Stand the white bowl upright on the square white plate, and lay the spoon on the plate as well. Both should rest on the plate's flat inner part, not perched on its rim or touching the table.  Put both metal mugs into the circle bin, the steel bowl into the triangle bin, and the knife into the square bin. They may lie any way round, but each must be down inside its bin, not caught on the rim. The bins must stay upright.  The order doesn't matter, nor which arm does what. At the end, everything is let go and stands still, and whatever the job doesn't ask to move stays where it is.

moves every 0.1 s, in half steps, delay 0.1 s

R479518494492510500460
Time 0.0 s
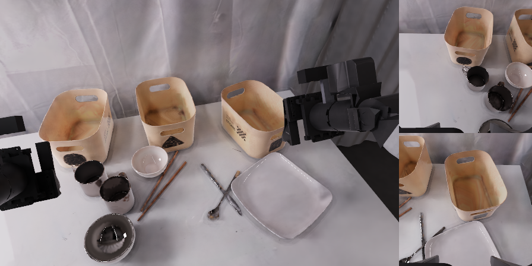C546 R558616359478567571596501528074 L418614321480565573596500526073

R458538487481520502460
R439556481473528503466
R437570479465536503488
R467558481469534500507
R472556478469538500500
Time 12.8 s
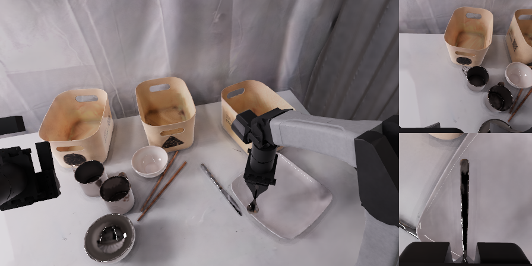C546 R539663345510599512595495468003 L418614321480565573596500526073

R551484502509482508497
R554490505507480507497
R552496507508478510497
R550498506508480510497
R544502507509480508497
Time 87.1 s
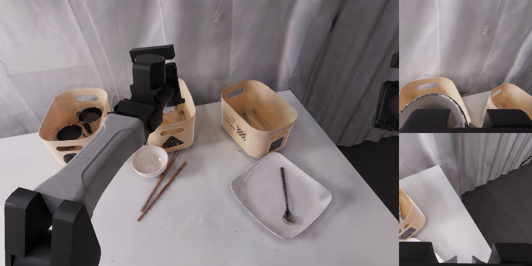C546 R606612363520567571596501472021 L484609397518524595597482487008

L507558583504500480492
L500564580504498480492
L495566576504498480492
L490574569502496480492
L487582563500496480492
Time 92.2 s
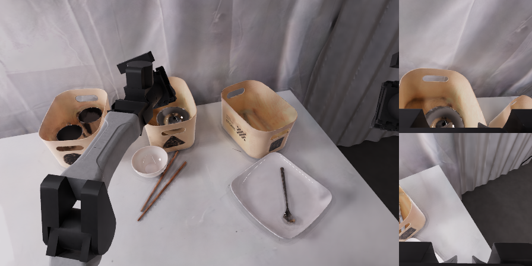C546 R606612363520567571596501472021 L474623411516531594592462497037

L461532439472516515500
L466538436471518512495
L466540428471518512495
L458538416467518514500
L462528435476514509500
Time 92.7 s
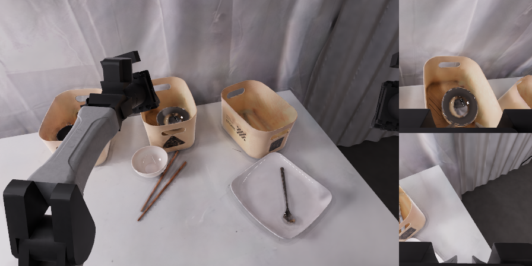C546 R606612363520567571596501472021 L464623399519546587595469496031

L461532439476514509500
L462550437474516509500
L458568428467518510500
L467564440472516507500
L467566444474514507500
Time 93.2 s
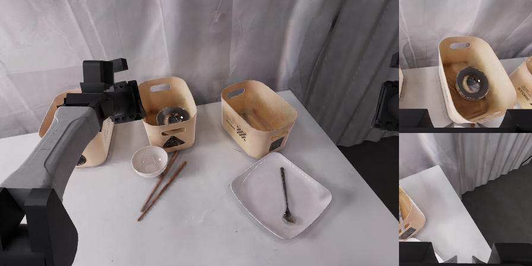C546 R606612363520567571596501472021 L455627388520558579596473495032

L469566443474516507500
L471566443474516507500
L472558449478516506500
L475552454481514504500
L482544460483514503500
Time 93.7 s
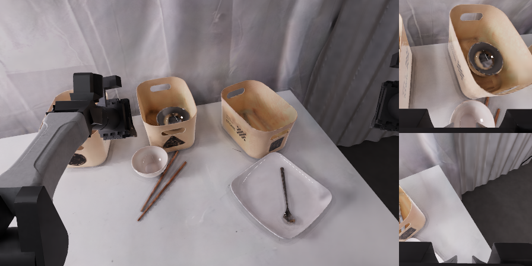C546 R606612363520567571596501472021 L449638379521570568597477493032

L487534465487512502500
L492528470489512502500
L493526474489510502500
L492524478492510500500
L492524478492508500500
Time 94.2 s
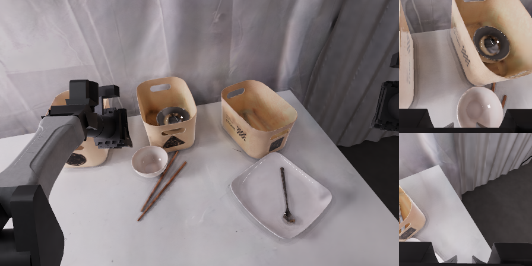C546 R606612363520567571596501472021 L446642374522575563597479491032

L490526478490508500500
L490524478490508500500
L495520483492506498500
L497518487494506499500
L500516490496504497500
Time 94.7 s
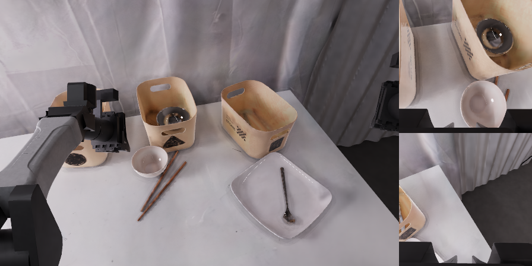C546 R606612363520567571596501472021 L444644372523577560597480489032

L500516490496504497500
L500514492496504497500
L501510494
L501506496
L501506496
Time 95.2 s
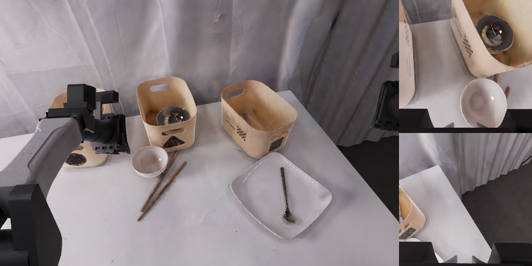C546 R606612363520567571596501472021 L444645371524578558597479489032

hold
hold
hold
L508520522
L515538544
L517538546
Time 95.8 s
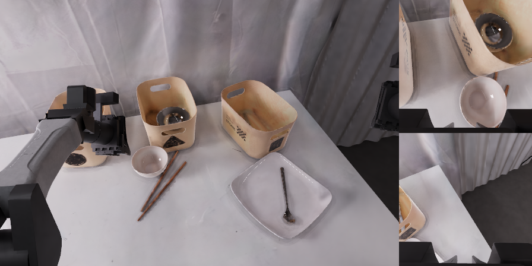C546 R606612363520567571596501472021 L444646371525578558597478488032

L518556553
L519568545
L520564541
L516562534
L510554529
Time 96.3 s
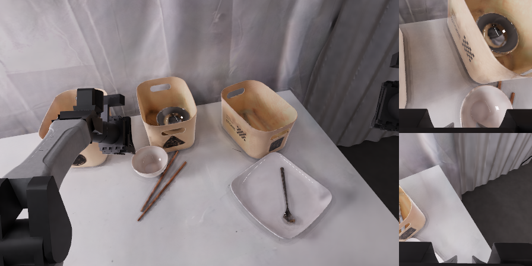C546 R606612363520567571596501472021 L446653377526578558597478487032

L505550526
L504554521
L505558515
L504564509494496501500
L505568505492496500500
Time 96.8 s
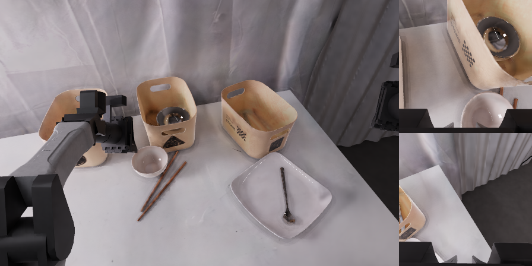C546 R606612363520567571596501472021 L447655380526575561597478486032

L505568503492496500500
L505566503492496500500
L505560505492496500500
L505552505494496501500
L505548505494496501500
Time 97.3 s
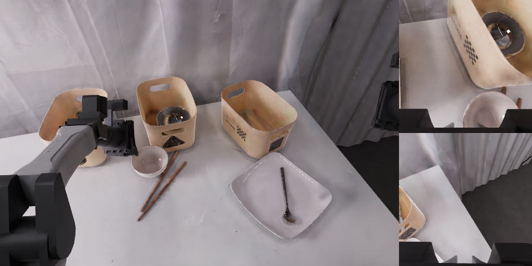C546 R606612363520567571596501472021 L447658380526576560597478486032

L505546503494496501500
L505544503494496501500
L505546503492496500500
L504542501491498502500
L504530499493498503500
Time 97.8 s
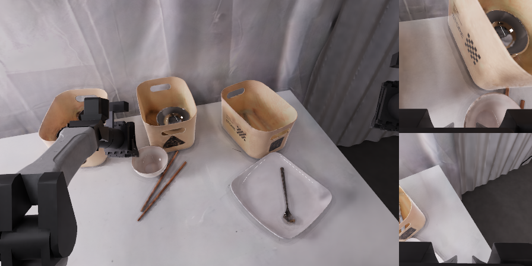C546 R606612363520567571596501472021 L447662381526576559597478487032

L502508500
L499488504
L497484504
L497484504
L497486504
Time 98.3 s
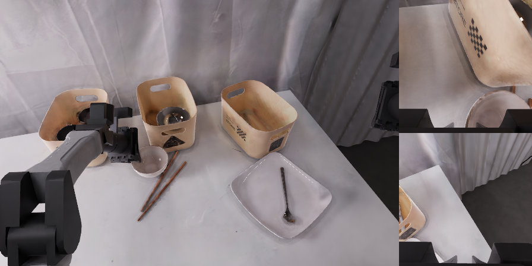C546 R606612363520567571596501472021 L448666380524578557597478489032

L497484504
L499486504
L499486504
L500486502
L500488502
L500492500
L500492500
L500492498
L500492498
L500494498
L500494500
L502496498
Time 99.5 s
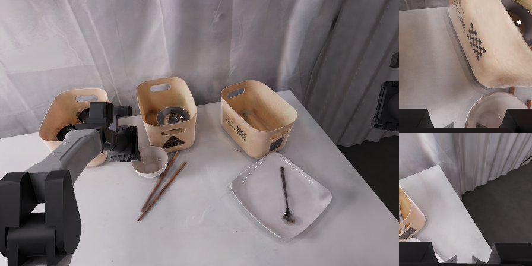C546 R606612363520567571596501472021 L447665380524578558597479488032

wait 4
L500504498
L500504498
L500504498
L500504498
L500504498
L500504498498500500468
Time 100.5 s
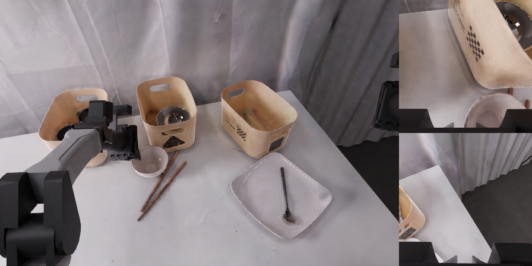C546 R606612363520567571596501472021 L447664381524578558597479488032

L500504498498500498468
L500504498500500500482
hold
hold
hold
L500486500
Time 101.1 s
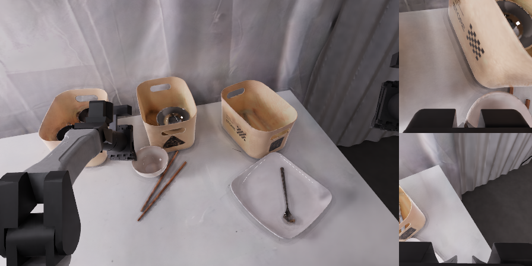C546 R606612363520567571596501472021 L447664380524578558597479488003

L500470500
L505452495500506500497
L510434490502512500497
L527422487506512501497
L540418484508510500497
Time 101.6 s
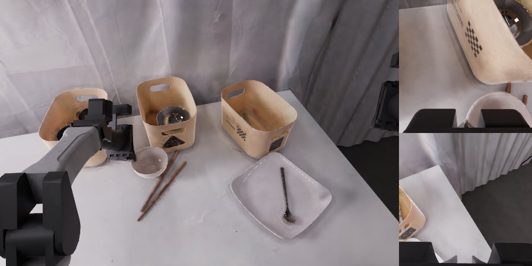C546 R606612363520567571596501472021 L448662378525580555597479488003

L539434490506508499497
L528458493504506499497
L513486497
L502498498
hold
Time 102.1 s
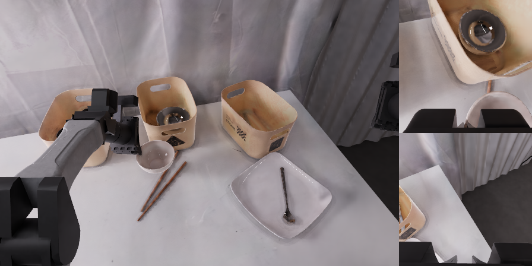C546 R606612363520567571596501472021 L454653377527578557596480482003

L500496502
L499496504
L499494506
L499494506
L499496506
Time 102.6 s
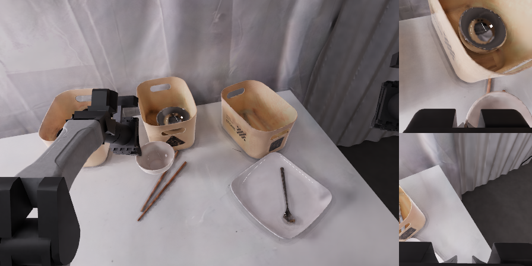C546 R606612363520567571596501472021 L454653376527578556596479482003

hold
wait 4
L528494493
L556486487498498502497
L554486487
L571484482
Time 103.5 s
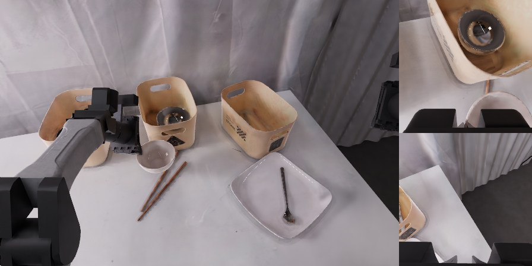C546 R606612363520567571596501472021 L456652376528578556596479482003

L580480480
L572480478500492502497
L576478477499492504497
L578478477499490504497
L578482479501490504497
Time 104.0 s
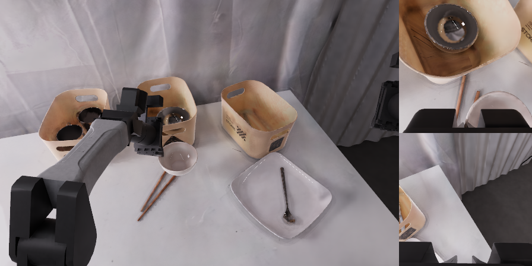C546 R606612363520567571596501472021 L472651374529579554596479481003

L582482480502490502497
L582480480502490502497
L579480484502490500497
L579480484504490501497
L581486484504490501497
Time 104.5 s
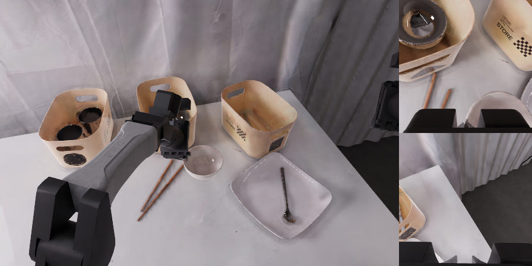C546 R606612363520567571596501472021 L490650370528579554596479481003

L575496483502490502497
L577500483500490502497
L579506482500490502497
L565520483497490504497
L566536477493490505497
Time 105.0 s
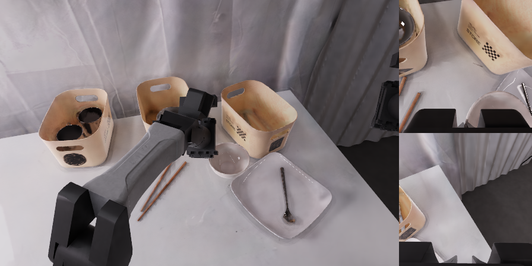C546 R606612363520567571596501472021 L508645366530576558595477480003

L568540477493490505497
L559538481495490505497
L564538478495490505497
L570538478495490503497
L567536481497490504497
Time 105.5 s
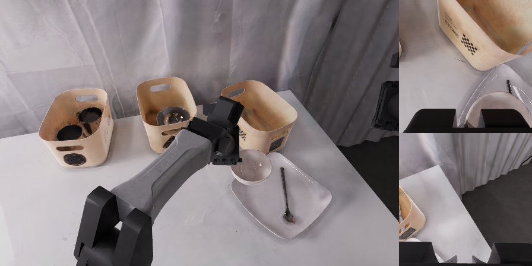C546 R606612363520567571596501472021 L523647362530576557595476481003

L559548481497490504497
L546552483497490505497
L537554491497490505497
L525544497499490506497
L516542501499490504497
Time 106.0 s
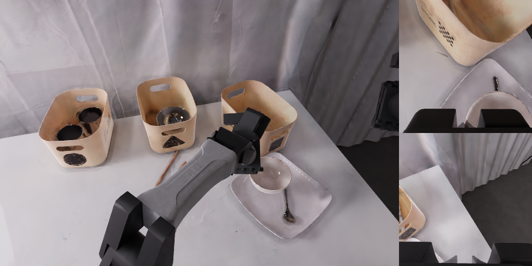C546 R606612363520567571596501472021 L535652359530577557595476482003

L508540502499490504497
L508540502499492504497
L510542502501492504497
L510542502501494504497
L510542502501494504497
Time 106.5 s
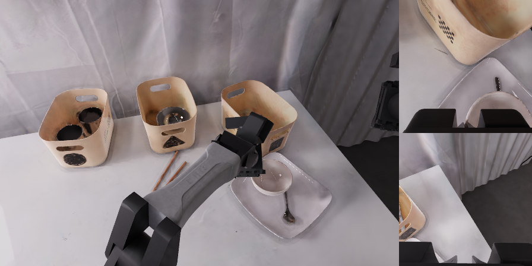C546 R606612363520567571596501472021 L536655359528577557596476485003

L508546500499496504497
L504552501499494504497
L502550498499496504497
L501546496499496506529
L500540498499496506529
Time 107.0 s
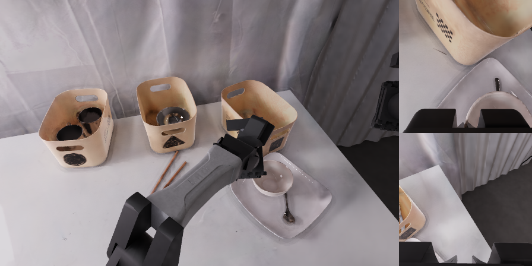C546 R606612363520567571596501472021 L537657359529577557596475486005

L502532498499496504525
L501534496499496506500
L499536496499496506500
L497536493496496507500
L495536493496498507500
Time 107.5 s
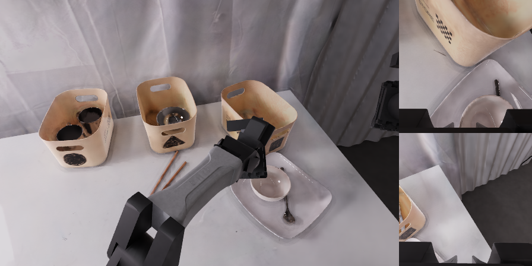C546 R606612363520567571596501472021 L538658360528576559596475486032

L495526495497498505500
L495512497
hold
L500494502
L500494502
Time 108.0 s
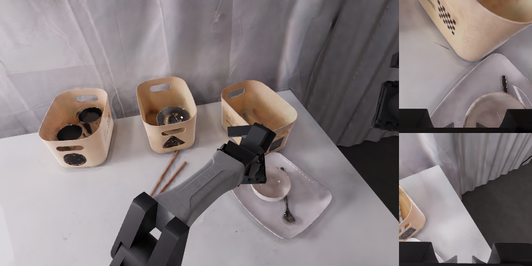C546 R606612363520567571596501472021 L537662359525578558597478488032

L500494500
L500494500
L500494500
L500494500
L500494500
L500494500
L500494500
L502492502
L502490502
L502490500
L501468496
L498446491
L493416482502508502500
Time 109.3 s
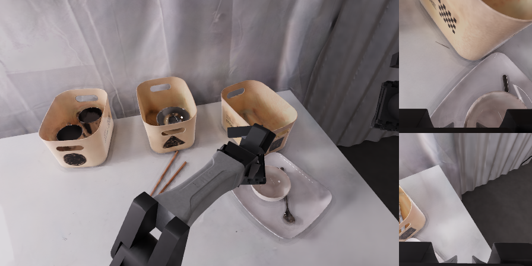C546 R606612363520567571596501472021 L537663358525578557597478488032

L490384478503514505500
L482366468509528508500
L476364456510538510500
L462384437509546516500
L452410425508550520500
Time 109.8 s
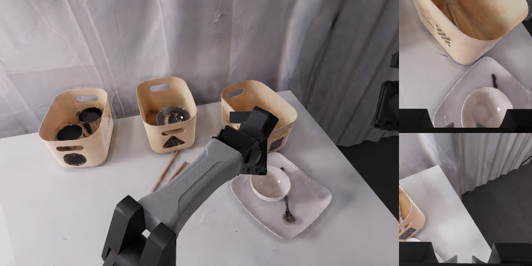C546 R606612363520567571596501472021 L534645356528576558596482477032

L447446422503550523500
L453466431501546523500
L464472446503540517500
L474480460502530513500
L477482465502526511500
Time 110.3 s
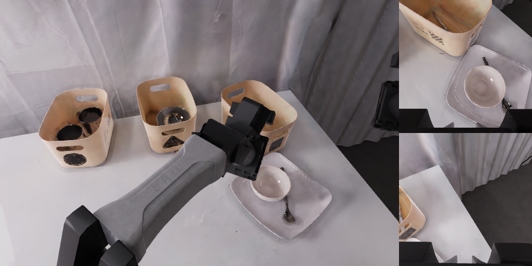C546 R606612363520567571596501472021 L526635345534577554588493454032

L480480469502522509500
L480480469500520508500
L481476474501518506500
L483478474501518504500
L481482472501516504500
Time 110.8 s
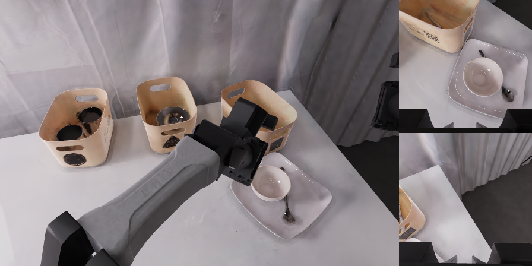C546 R606612363520567571596501472021 L524632341536578551583498445032

L481484472501516506500
L484482476501514504500
L489482483502512502500
L491486484500508502500
L493490486498506502500
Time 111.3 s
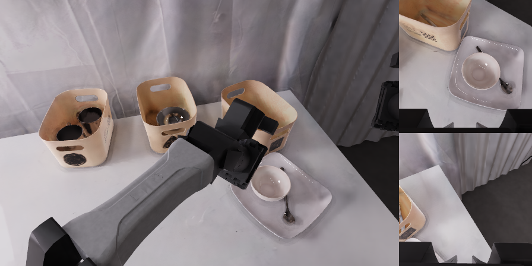C546 R606612363520567571596501472021 L522631338538578550580500440032

L492492488498506502500
L492492488
L492492488
L492492488
L493492493
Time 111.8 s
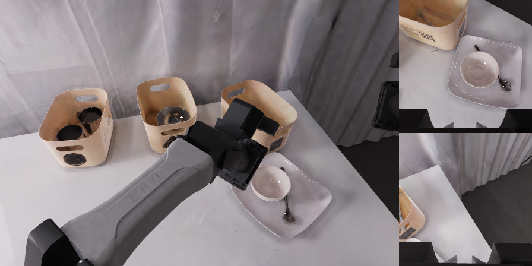C546 R606612363520567571596501472021 L521630337538578549578501438032

L495496497
hold
L498504502
L500504502
L502504502
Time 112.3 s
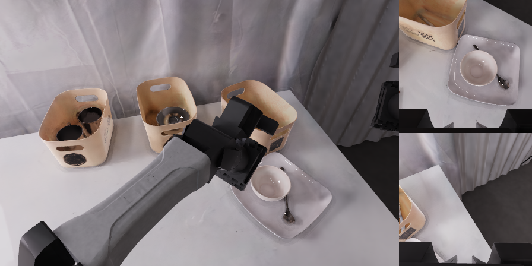C546 R606612363520567571596501472021 L521629336539578548578500437032

hold
L502504502
hold
hold
hold
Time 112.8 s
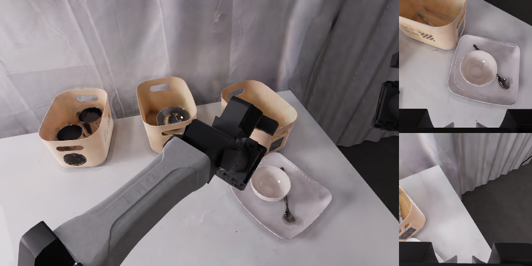C546 R606612363520567571596501472021 L521629336539578548578500437032

hold
hold
hold
hold
hold
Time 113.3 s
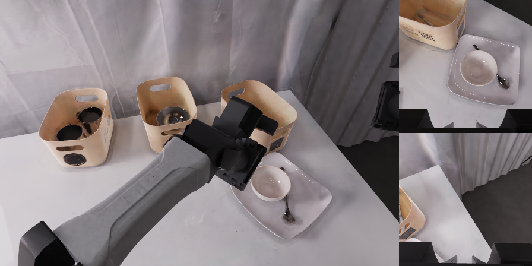C546 R606612363520567571596501472021 L521629336539578548578500437032

done
